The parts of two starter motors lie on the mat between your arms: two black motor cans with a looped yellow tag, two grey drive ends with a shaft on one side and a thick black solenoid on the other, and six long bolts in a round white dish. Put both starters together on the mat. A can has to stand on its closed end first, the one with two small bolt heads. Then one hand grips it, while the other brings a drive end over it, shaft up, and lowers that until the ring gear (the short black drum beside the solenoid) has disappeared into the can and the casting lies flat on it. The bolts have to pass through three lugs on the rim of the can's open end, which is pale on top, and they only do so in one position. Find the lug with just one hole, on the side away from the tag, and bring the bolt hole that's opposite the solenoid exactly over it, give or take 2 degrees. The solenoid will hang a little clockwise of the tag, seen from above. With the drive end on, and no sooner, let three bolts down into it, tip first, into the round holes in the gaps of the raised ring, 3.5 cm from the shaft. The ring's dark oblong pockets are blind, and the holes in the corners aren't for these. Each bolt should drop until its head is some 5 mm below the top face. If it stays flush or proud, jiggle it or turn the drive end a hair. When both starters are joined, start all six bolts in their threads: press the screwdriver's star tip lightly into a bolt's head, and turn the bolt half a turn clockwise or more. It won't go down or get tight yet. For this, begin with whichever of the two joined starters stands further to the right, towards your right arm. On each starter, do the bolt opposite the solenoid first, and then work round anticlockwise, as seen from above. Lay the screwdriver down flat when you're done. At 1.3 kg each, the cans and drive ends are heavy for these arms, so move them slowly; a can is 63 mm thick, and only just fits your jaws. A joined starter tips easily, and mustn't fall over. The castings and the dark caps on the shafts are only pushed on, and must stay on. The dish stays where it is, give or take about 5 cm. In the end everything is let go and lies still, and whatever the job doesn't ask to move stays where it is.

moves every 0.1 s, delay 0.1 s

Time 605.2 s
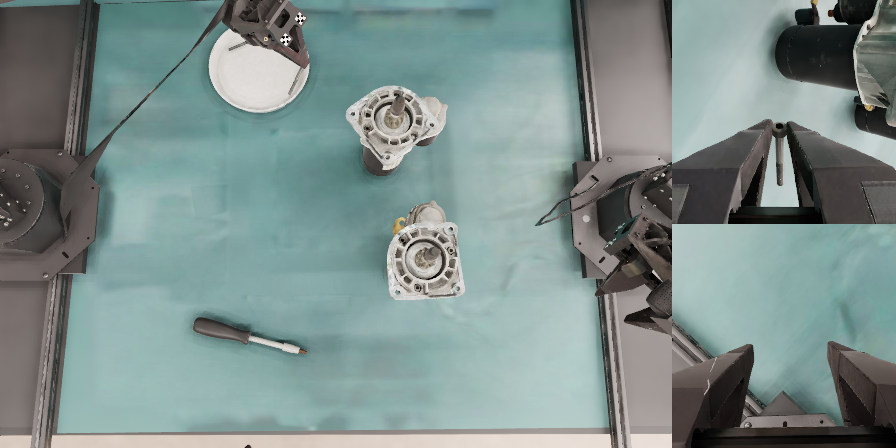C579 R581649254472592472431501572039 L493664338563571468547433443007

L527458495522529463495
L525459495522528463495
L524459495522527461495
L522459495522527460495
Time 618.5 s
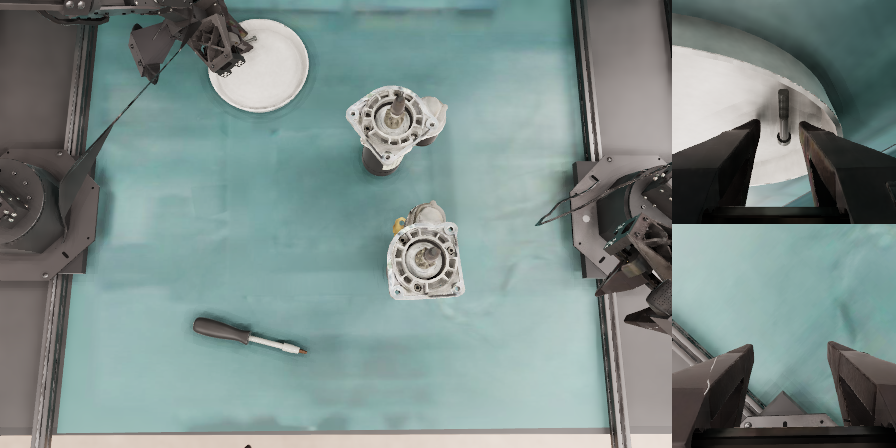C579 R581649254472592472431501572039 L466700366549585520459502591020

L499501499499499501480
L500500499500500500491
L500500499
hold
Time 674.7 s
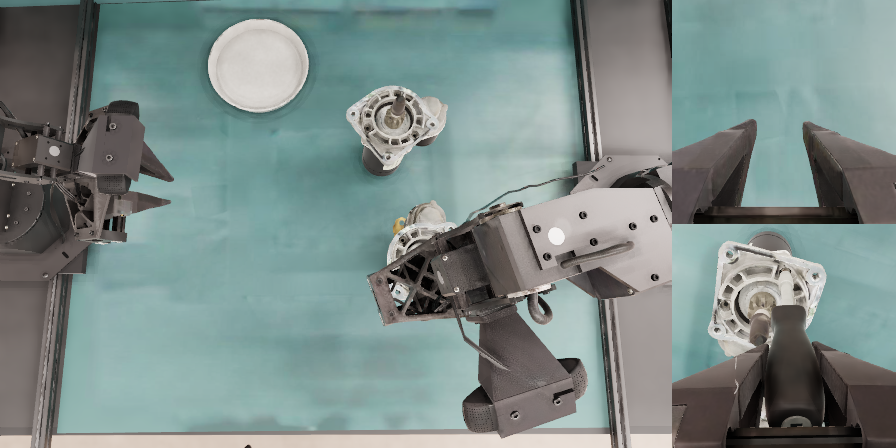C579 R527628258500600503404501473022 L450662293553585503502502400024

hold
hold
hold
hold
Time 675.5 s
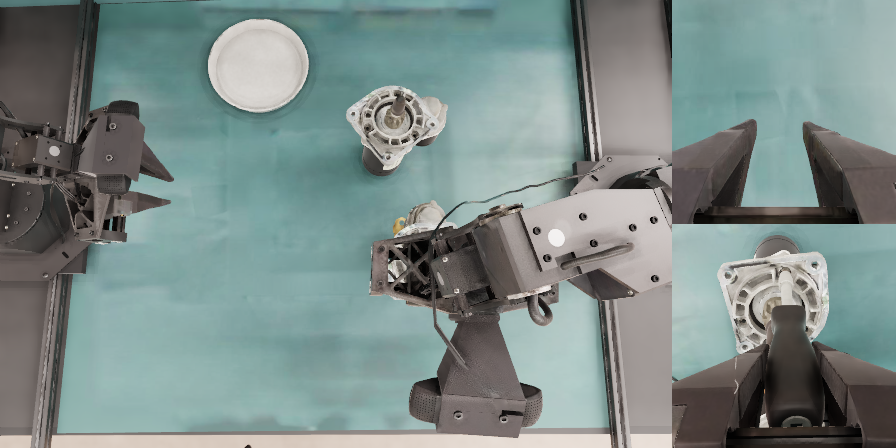C579 R526628258501600503402500517022 L450662293553585503502502400024

R499503500499564500490
R499503500500564500490
R499502501500564500490
R499503501500564499490
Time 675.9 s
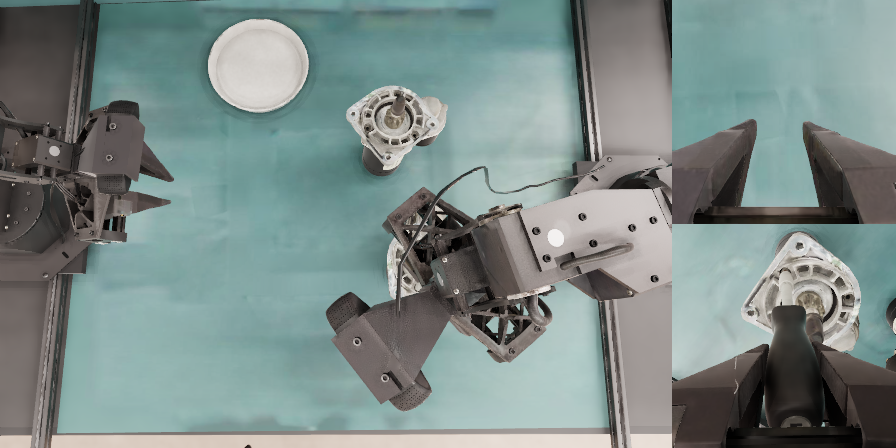C579 R524628260503600502447500585022 L450662293553585503502502400024

R499503502500564499490
R498502502500565500490
R498503502500565500490
R497502503500565500490
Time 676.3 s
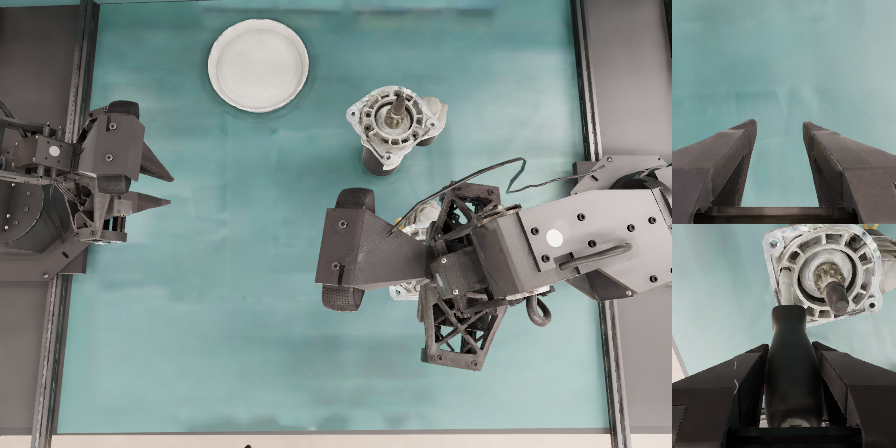C579 R525628262503600499527500596022 L450662293553585503502502400024

R497502504500565500490
R498502504501565500490
R498502504501565500490
R498502504501564499490
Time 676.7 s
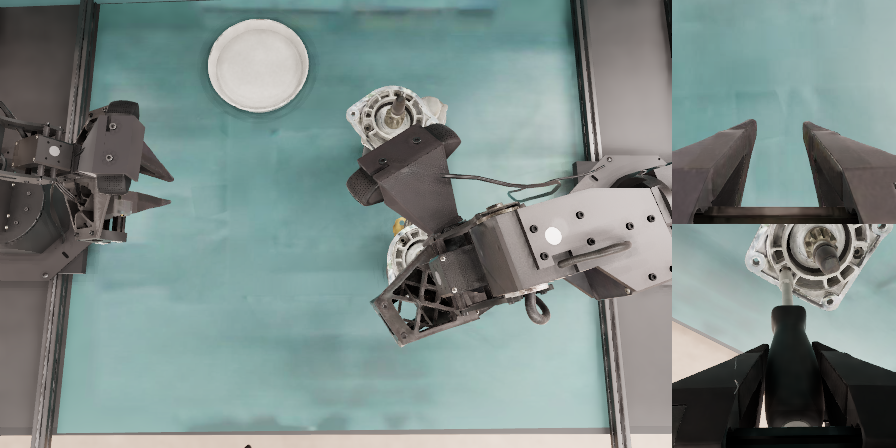C579 R527628263501600497589500545022 L450662293553585503502502400024

R498503505501565499490
R498502505501565499490
R499502505501565499490
R499502505501565499490
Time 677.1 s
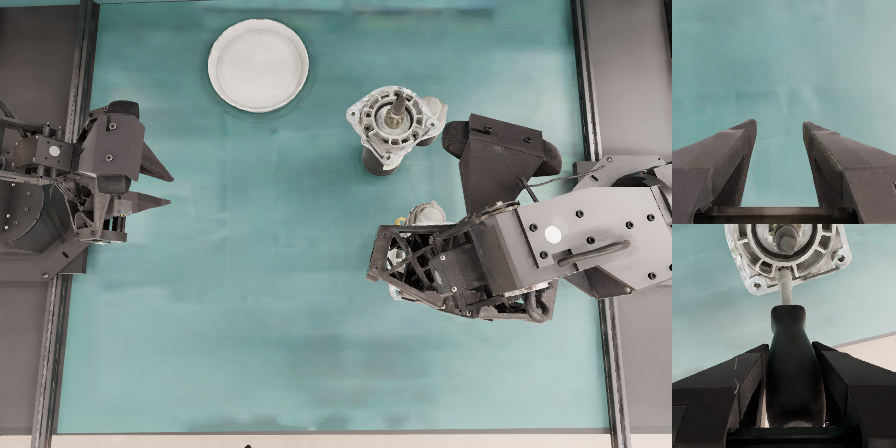C579 R529628263499600498593500464022 L450662293553585503502502400024

R502495506500541501490
R505488507499517503490
R507482508499504505490
R508476508499502507490
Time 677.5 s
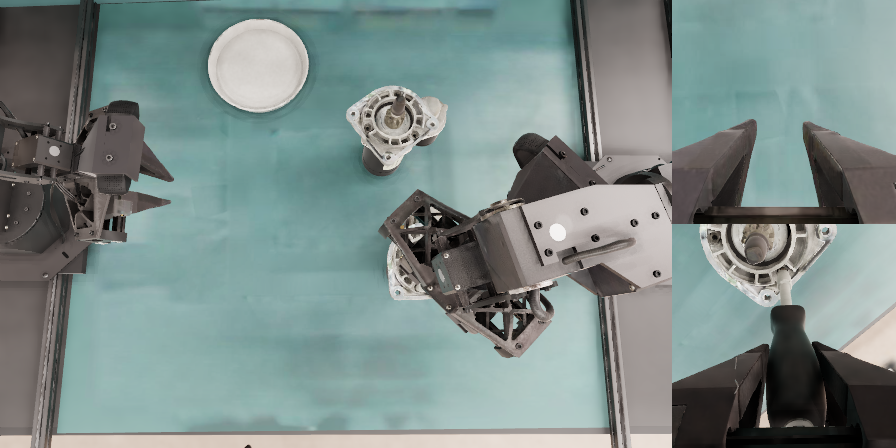C579 R530627262497600498568501427022 L450662293553585503502502400024

R505478503500483505490
R501482498502463502490
R500482498503447503490
R502485499503440503490
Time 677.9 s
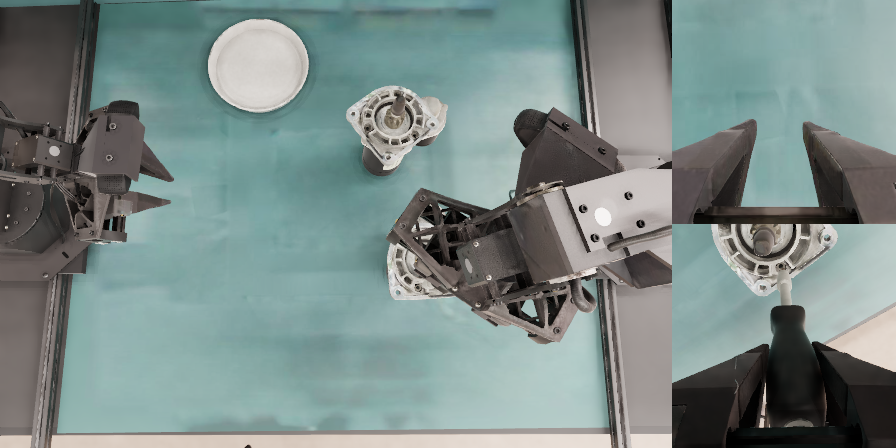C579 R531622263495600497586503449022 L450662293553585503502502400024

R504488500503437503490
R506490501503436503490
R509491501503436504490
R512491502502436505490
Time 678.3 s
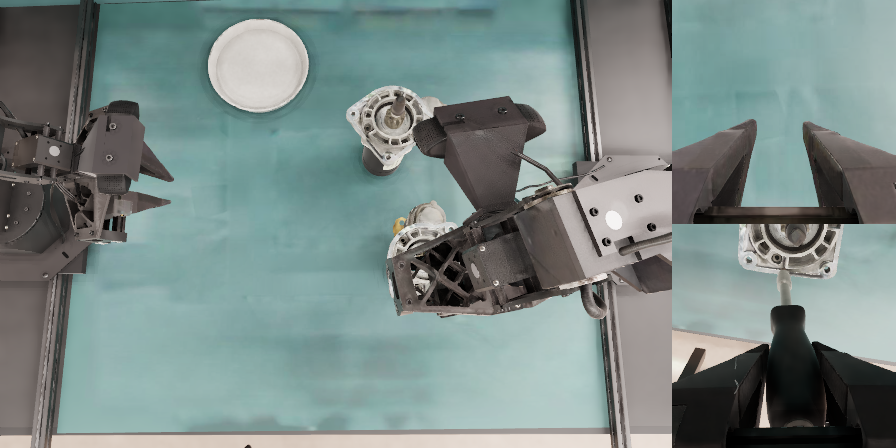C579 R530620264497600496596503528022 L450662293553585503502502400024

R516491505503436504490
R516493507503436504490
R516493510503437504490
R516494512503438504490
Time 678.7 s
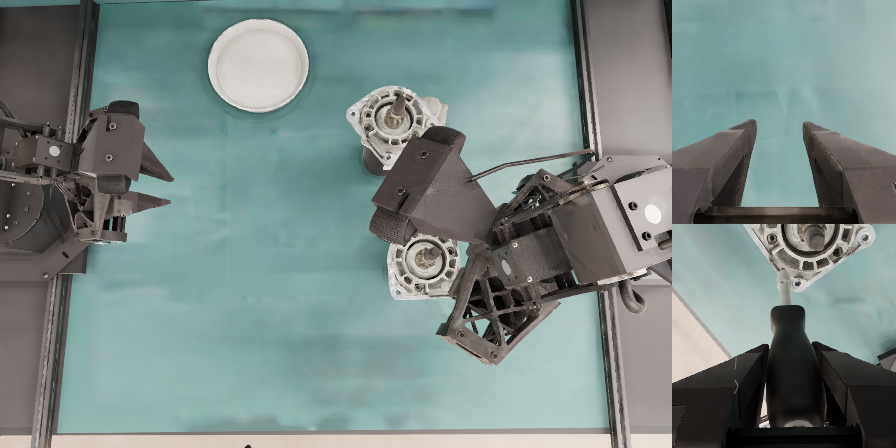C579 R533620264499600497544503590022 L450662293553585503502502400024

R513494514503440505490
R511494517503441505490
R507494520503442504490
R504495520504442504490
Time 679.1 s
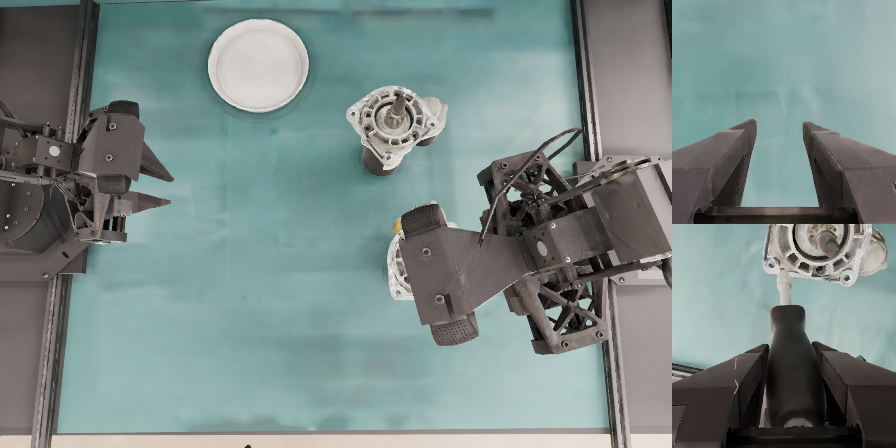C579 R537619265498600499466501594022 L450662293553585503502502400024

R501496518504443503490
R500496517504443503490
R498496514504442503490
R498497512503441503490
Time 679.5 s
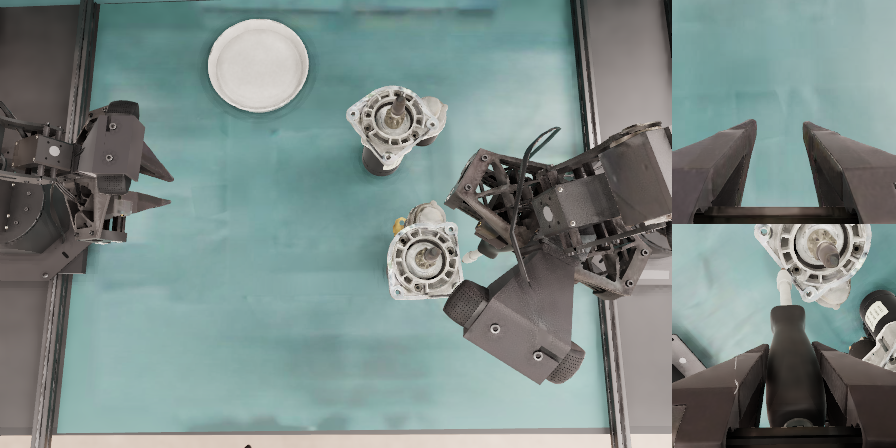C579 R539619268497600501411497545022 L450662293553585503502502400024

R497499508503440502490
R497501506503439502490
R497503503503438501490
R497504502504438501490
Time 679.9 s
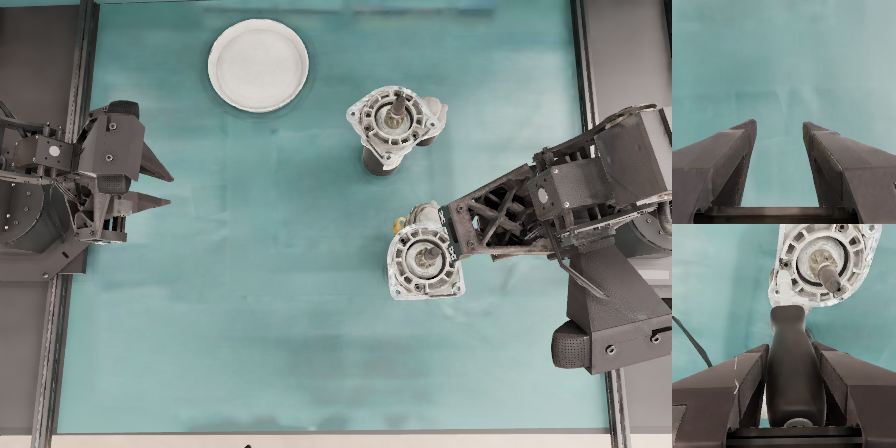C579 R540620269495600502406495468022 L450662293553585503502502400024

R497505501504438501490
R497506501503438500490
R498504502502462500490
R499503502501485500490
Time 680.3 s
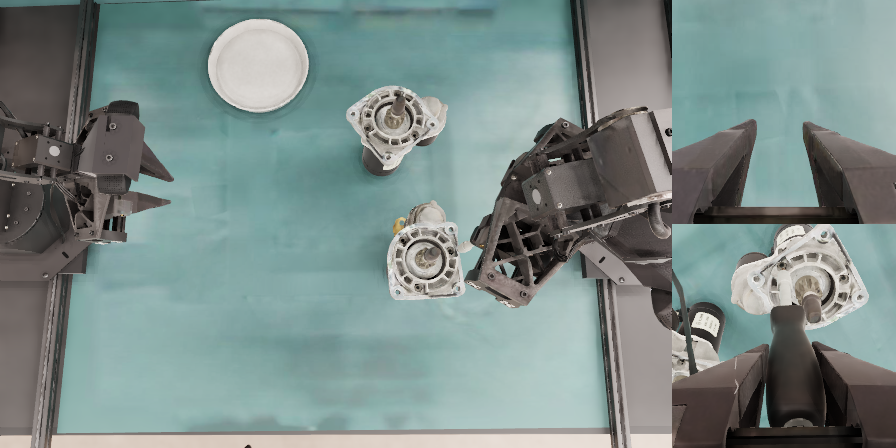C579 R542621270493600501455497411022 L450662293553585503502502400024

R498502502
R498501503
R499501503
R499501503
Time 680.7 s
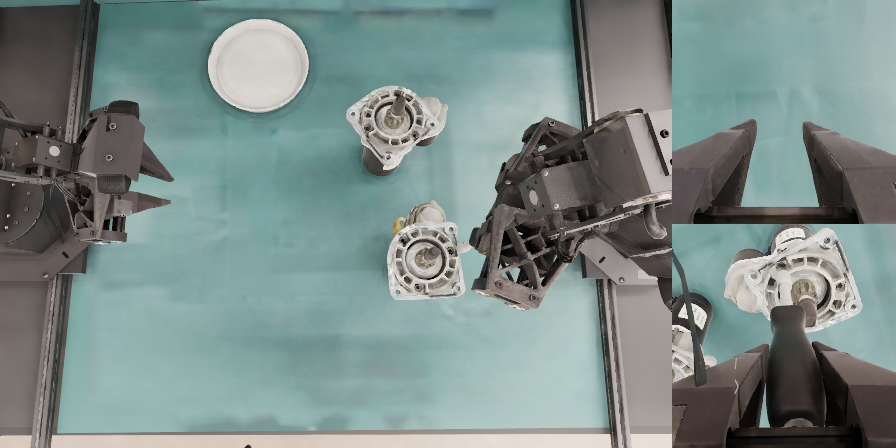C579 R542622270493600501462498408022 L450662293553585503502502400024

R499501502
R499501502
hold
hold
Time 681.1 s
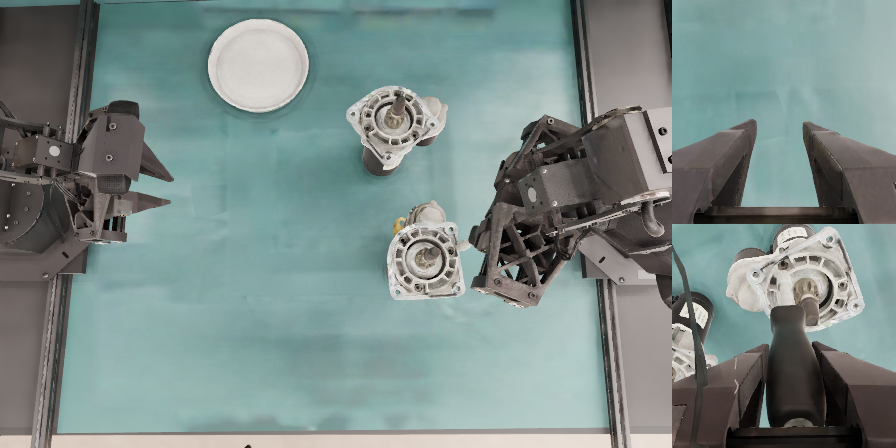C579 R542622271493600501462498408022 L450662293553585503502502400024

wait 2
R498504500500501499490
R496509499
R496512499500501498490
R497513499
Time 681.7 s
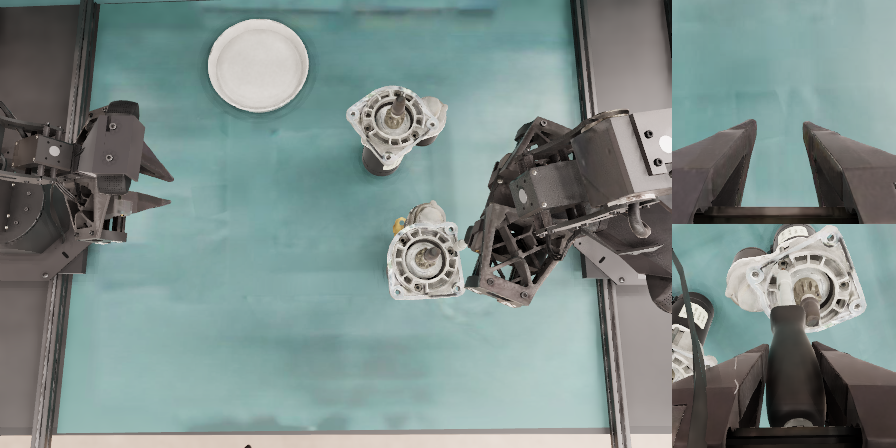C579 R541624271494600501462498408022 L450662293553585503502502400024

R499509500
R499504499
hold
hold
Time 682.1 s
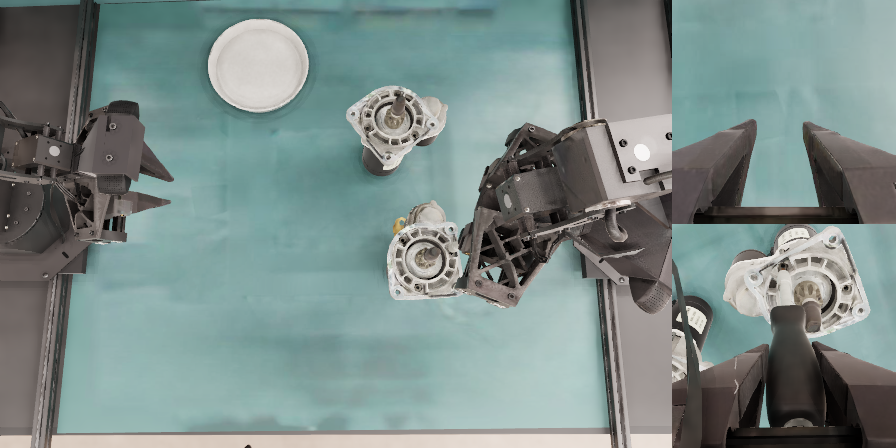C579 R540626271495600501461499408022 L450662293553585503502502400024

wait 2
R500502499500500499490
R499504499501500498490
R499504499
R498504499500500498490
R499502500500515499490
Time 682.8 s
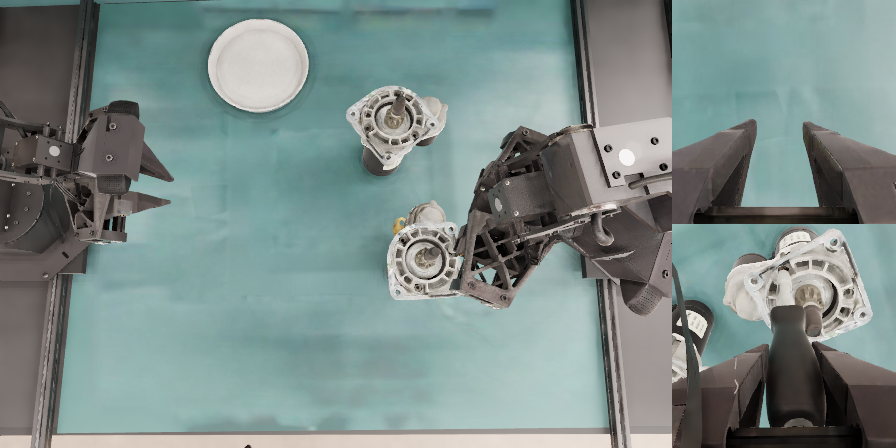C579 R540628271497600502461500408022 L450662293553585503502502400024

R499502500500530499490
R499503500500539499490
R498503501500540499490
R499503500500540499490
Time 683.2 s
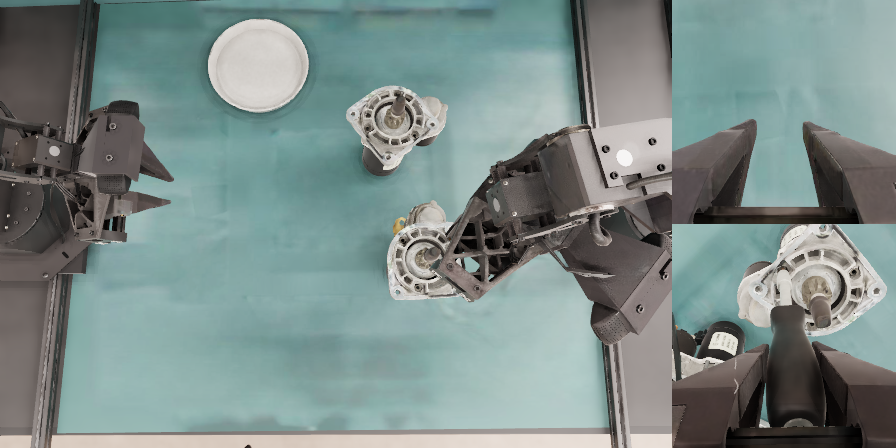C579 R539628270498600502430500428022 L450662293553585503502502400024

R499504500500540499490
R499504500500540499490
R500503500500540499490
R500503500500525499490
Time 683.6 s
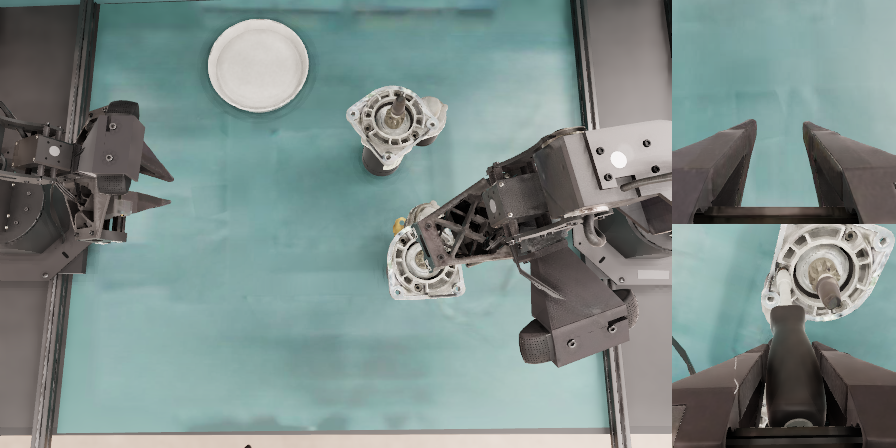C579 R537628270500600503404501473022 L450662293553585502502502400024

R499503500500510499490
R499503499
R499502500
R499502500
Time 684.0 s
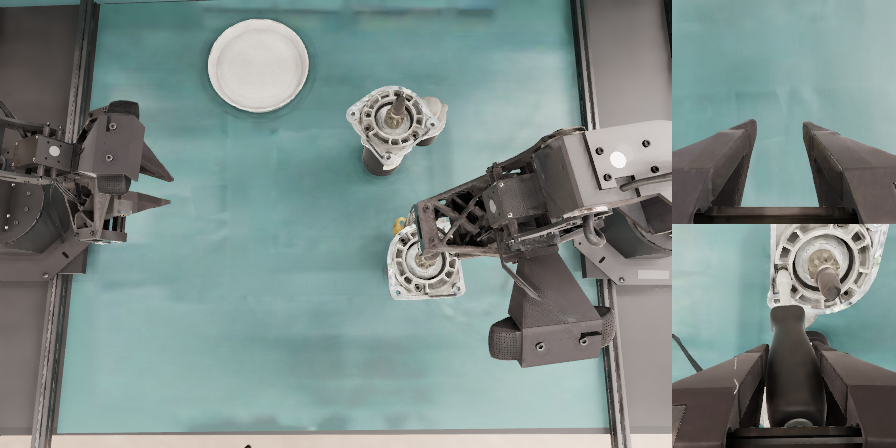C579 R537628270500600503401501488022 L450662293553585502502502400024

R499502499
R499502499
R499502499
R499502500
R499502499
R499502500
R499502499
R499502500
R499502499
R499502499
R499502500
R500503500500517499490
R500504500500535499490
R501503500500544499490
R501503500500545499490
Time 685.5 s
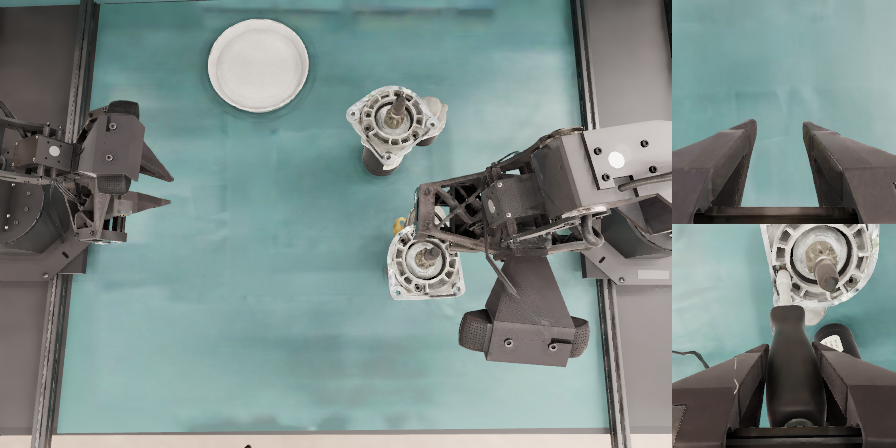C579 R536628270501600503401501516022 L450662293553585502502502400024

R501503500500546500490
R502504500500546499490
R501503500500529500490
R501504500500511499490
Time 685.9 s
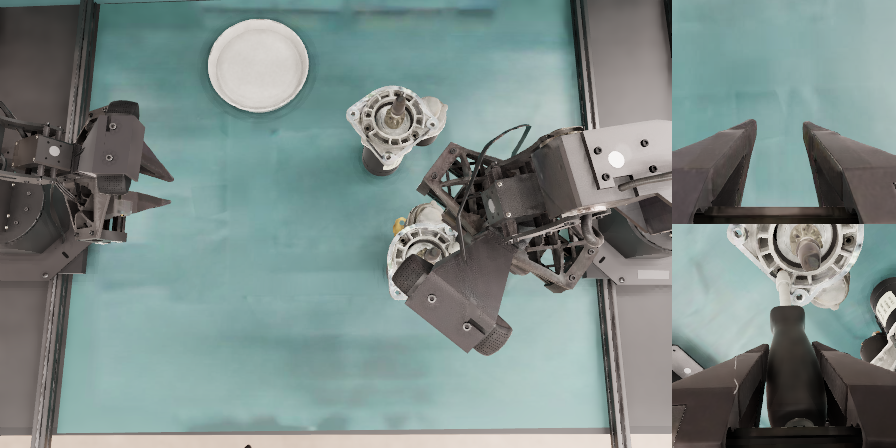C579 R535628271503600502425500566022 L450662293553585502502502400024

R501503500
R500503500
R500503500
R500503500
R500503500
R500503500
R500503500
R500503500
R500503500
R500503500
R500503500
R501503499500523500490
R501503500500546500490
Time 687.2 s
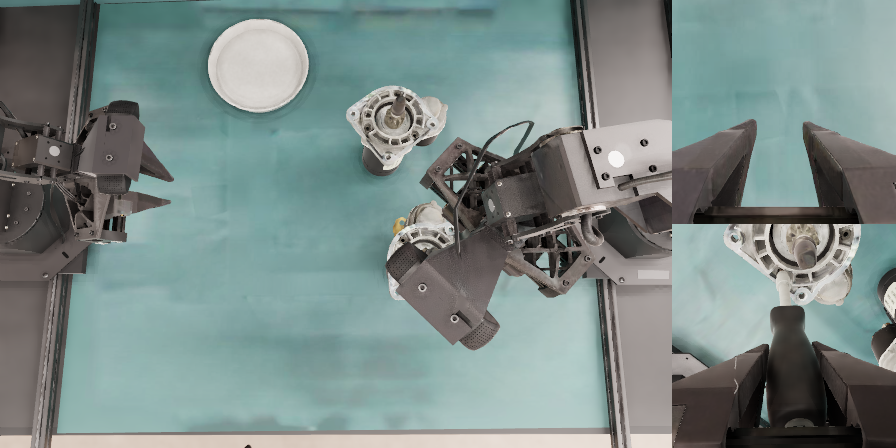C579 R535628272503600502432500573022 L450662293553585502502502400024

R501503500500559500490
R501503500500561500490
R501503499500561499490
R500503499500561499490
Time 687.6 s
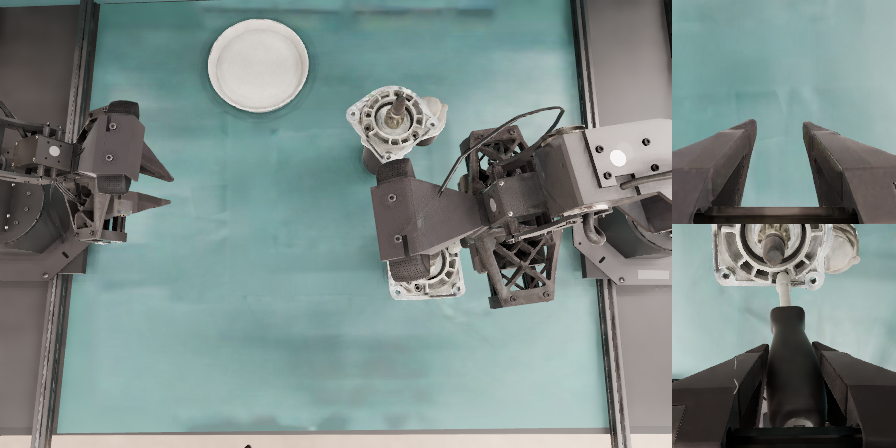C579 R535628274503600500498500600022 L450662293553585502502502400024

R500503500501561499490
R499503501501561499490
R499503502501561499490
R499503502501561500490
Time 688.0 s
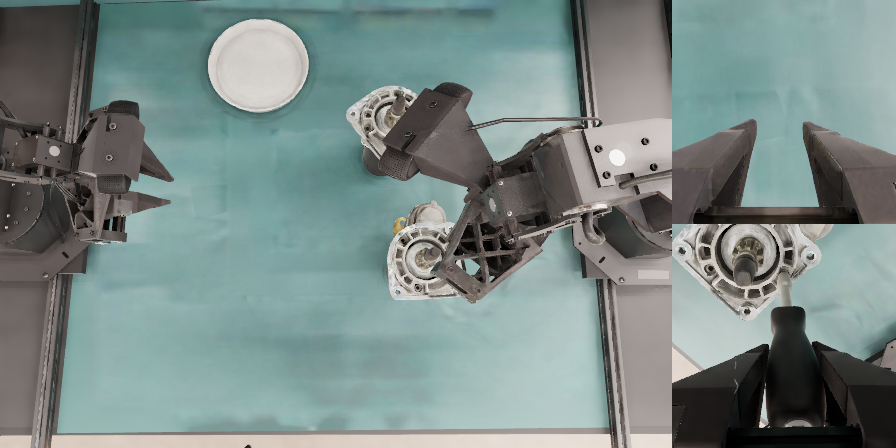C579 R536628275502600498570500571022 L450662293553585502502502400024

R499503503501561500490
R499503503501561499490
R499503502501561499490
R500503503501561499490
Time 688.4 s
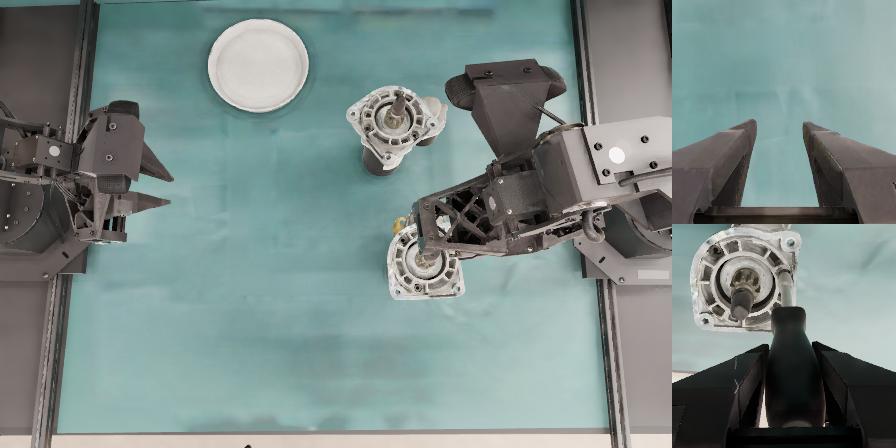C579 R538628276500600497600500500022 L450662293553585502502502400024

R500503503502561499490
R500503503502562499490
R500503503502562499490
R501503503501561499490
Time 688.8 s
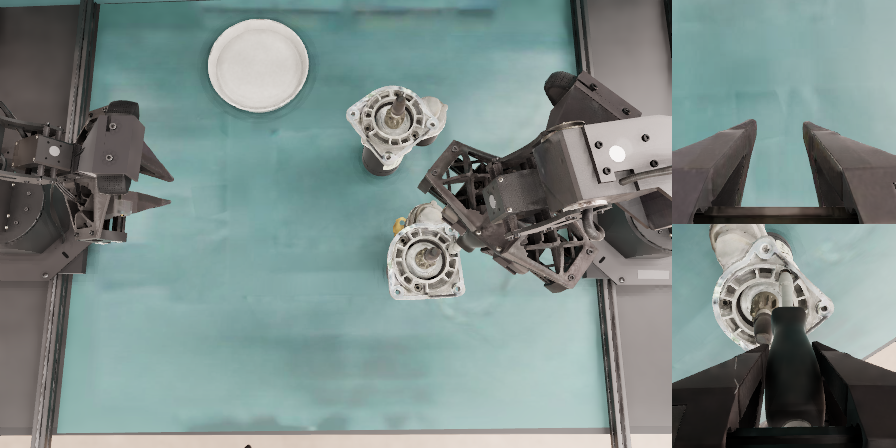C579 R540628274498600498569500428022 L450662293553585502502502400024

R504496503500538501490
R507489504500515504490
R509483504500503506490
R511477504499501507490
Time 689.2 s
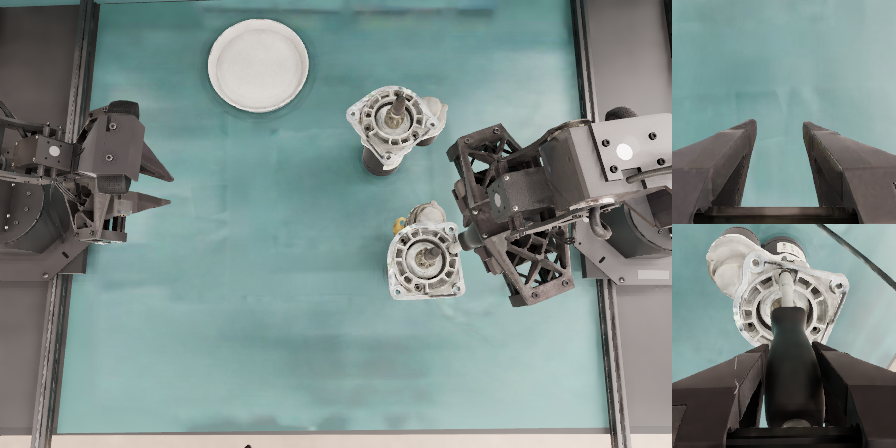C579 R541628274496600499533500406022 L450662293553585502502502400024

R506478500501481505490
R502482496502461502490
R501482496503446503490
R501484497504440504490
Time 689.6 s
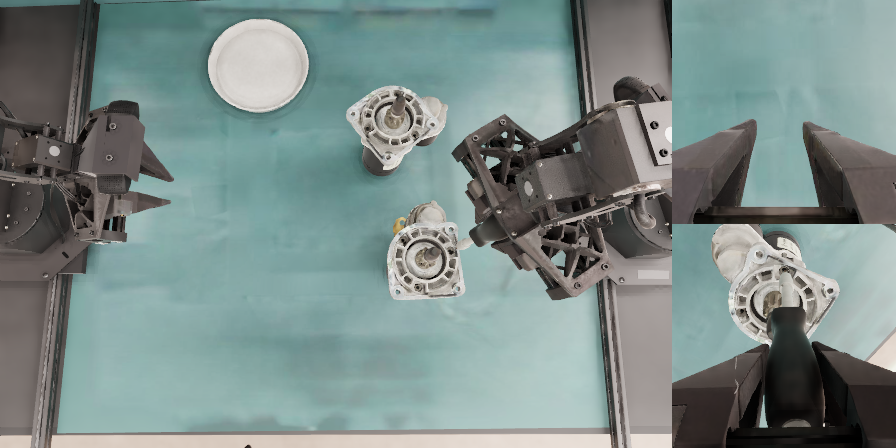C579 R543623275494600498559502419022 L450662293553585502502502400024

R501486500504438504490
R501488502504439504490
R499491505504440503490
R497492508504440503490
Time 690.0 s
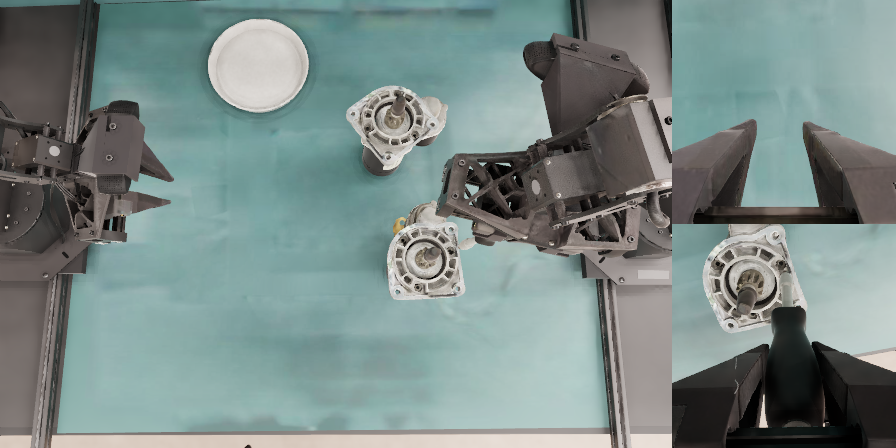C579 R541620276495600496599505485022 L450662293553585502502502400024

R494492510504441504490
R492493512504442504490
R489494512504442503490
R487493511504442503490
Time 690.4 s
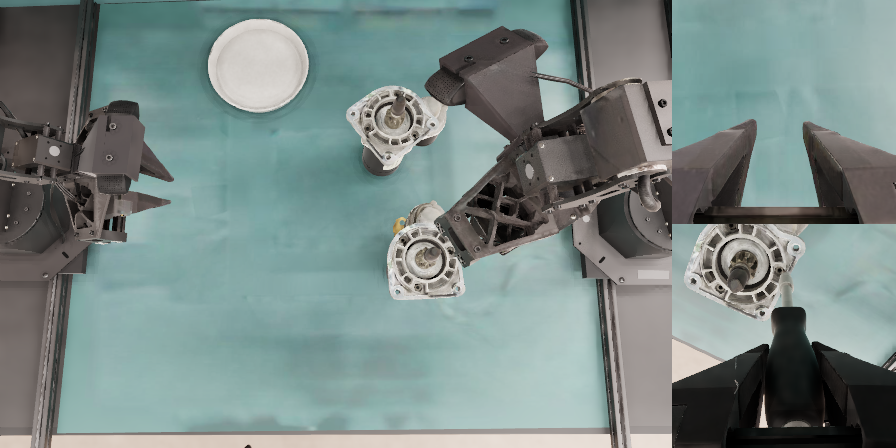C579 R538620279497600496581505558022 L450662293553585502502502400024

R485493509504441503490
R483493507504440503490
R482493504504439503490
R482492502504439503490
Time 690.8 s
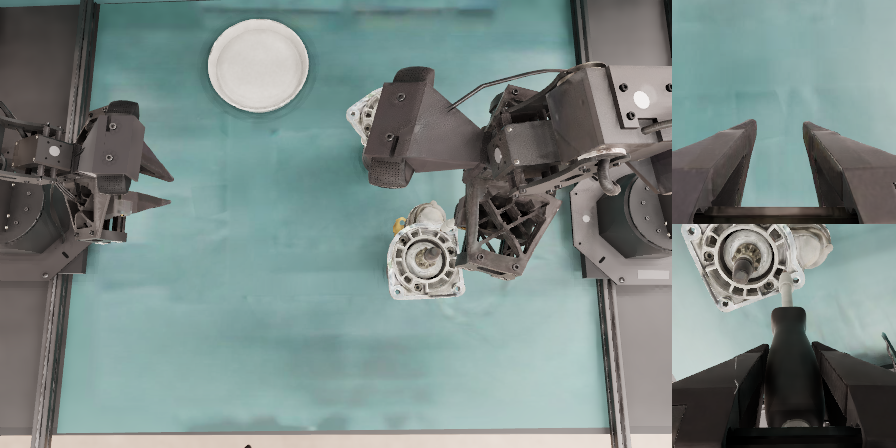C579 R531620280499600498518502598022 L450662293553585502502502400024

R483492500504439504490
R484492499504438503490
R485492497503438503490
R487492495503437503490
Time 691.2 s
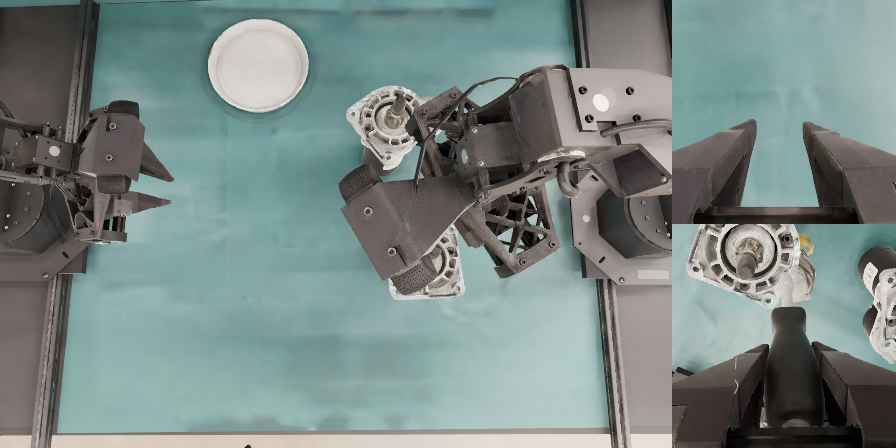C579 R526620277499600501442499582022 L450662293553585502502502400024

R490493494503437503490
R492494494503437503490
R494495494503437503490
R496497494503436503490
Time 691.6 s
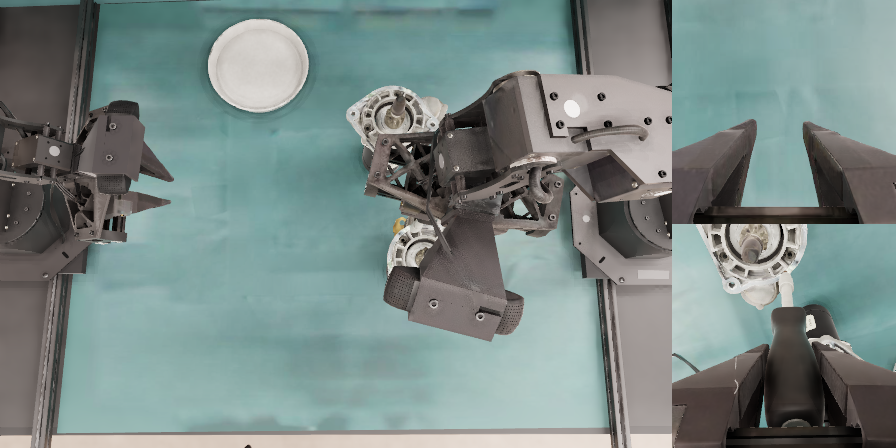C579 R524621275498600502401498515022 L450662293553585502502502400024

R497498495502436503490
R497499496502437502490
R498501496503437501490
R500501496503438501490
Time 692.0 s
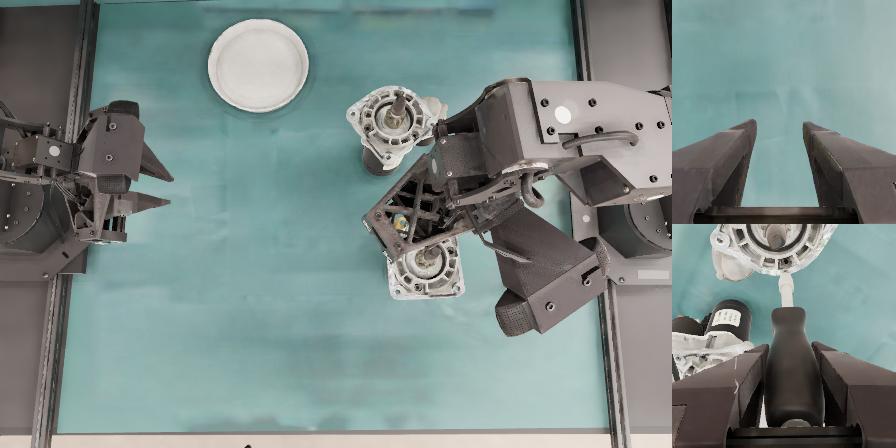C579 R525622274496600502421498439022 L450662293553585502502502400024

R501500497502460501490
R501499497501483501490
R502497497500496501490
R502497497
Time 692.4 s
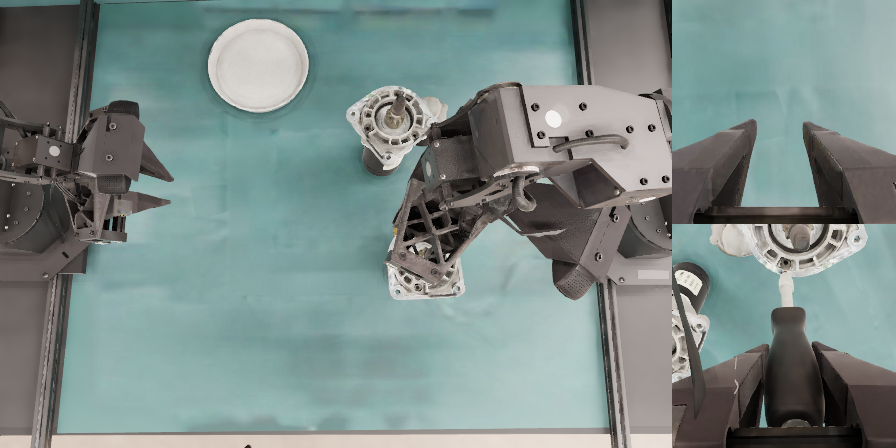C579 R526623275495600501454499411022 L450662293553585502502502400024

R502497497
R502496498
R502496498
R502496499
R501497500
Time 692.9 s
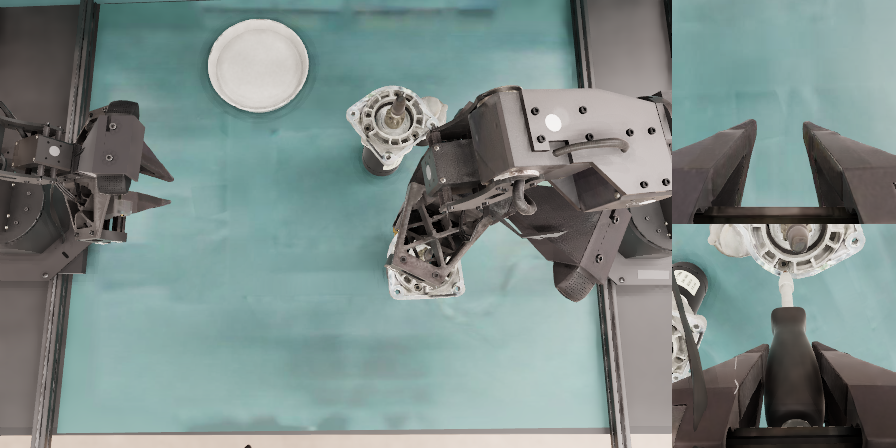C579 R526623274495600501455499411022 L450662293553585502502502400024

R501497500
R501497500
R501497500
R501498500
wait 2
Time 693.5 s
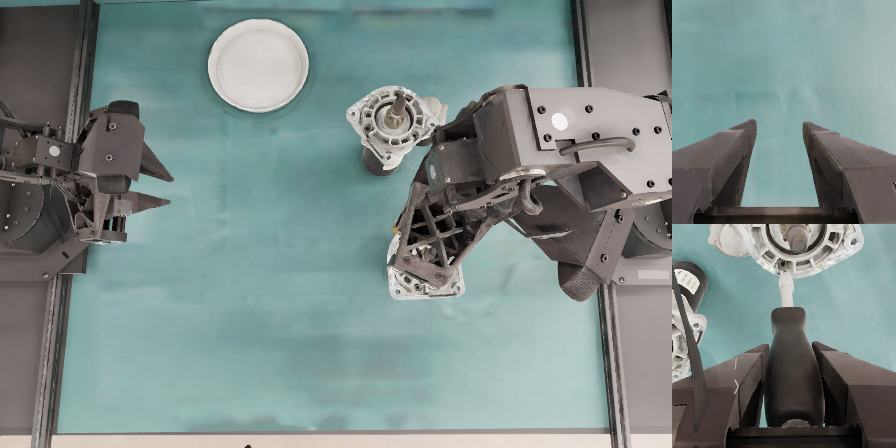C579 R526622274494600501455498411022 L450662293553585502502502400024

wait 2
R500504500
R500509500500500499490
R499512501501500498490
R499513501
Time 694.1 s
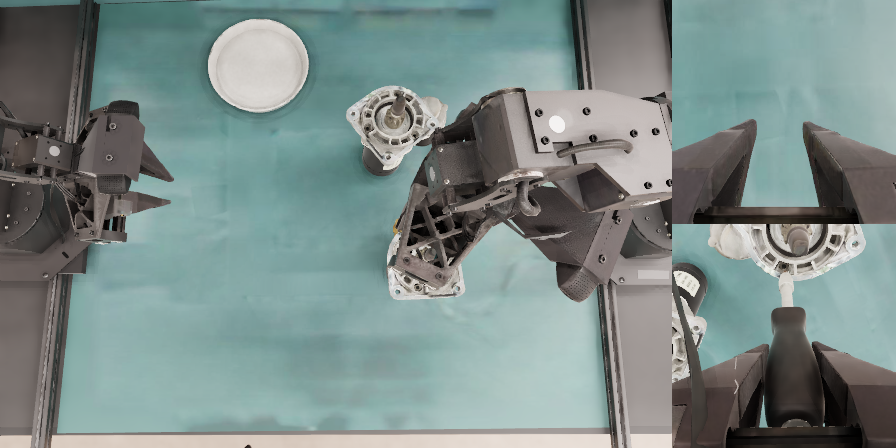C579 R526624274495600501455499411022 L450662293553585502502502400024

R499509500
R498506500
R499504500
R499503500
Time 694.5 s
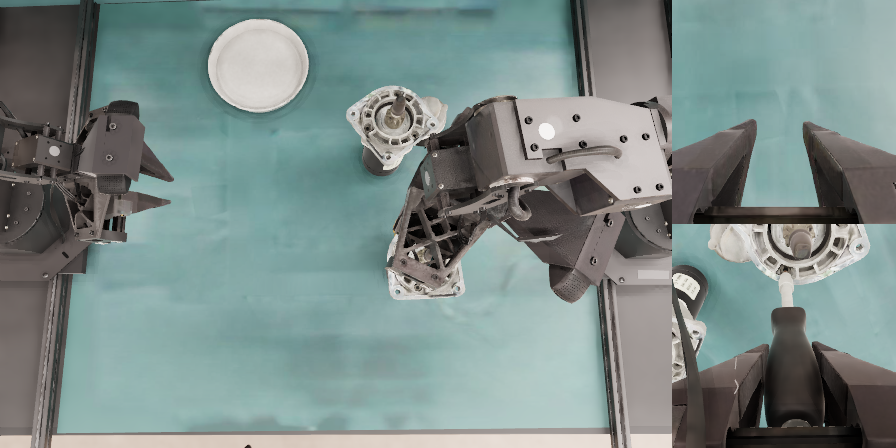C579 R526626274495600502455499411022 L450662293553585502502502400024

R499503500
R499504500
R499505500
R498506500500500498490
R497507500
R497508500500500497490
R497506500500515498490
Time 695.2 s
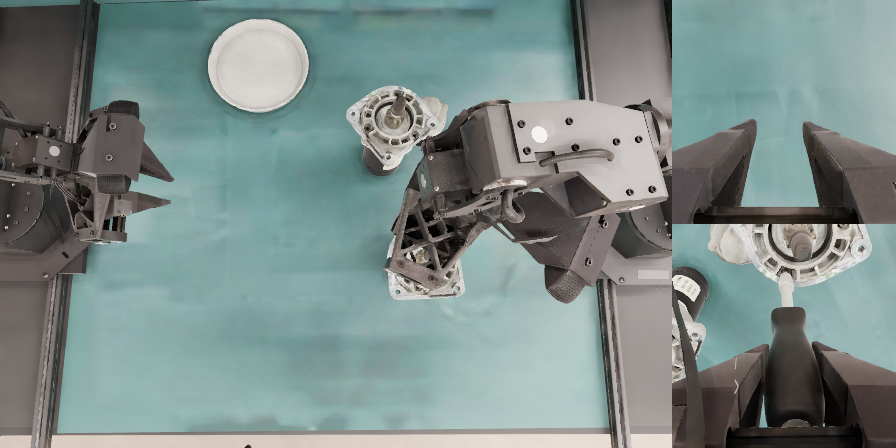C579 R526627274496600502455500411022 L450662293553585502502502400024

R498504500500530498490
R498503500500539499490
R498504500499540499490
R498504500499541499490
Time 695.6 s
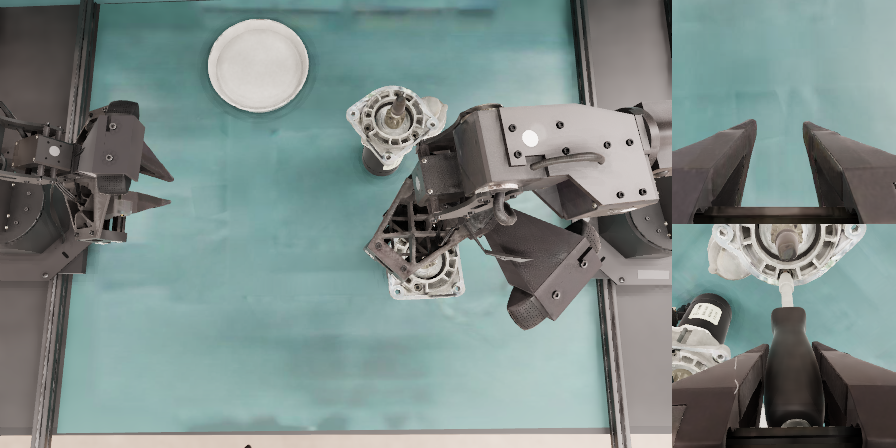C579 R525628274498600503426500432022 L450662293553585502502502400024

R498504500499541499490
R498504500499541499490
R498504500500541498490
R498504500500526498490
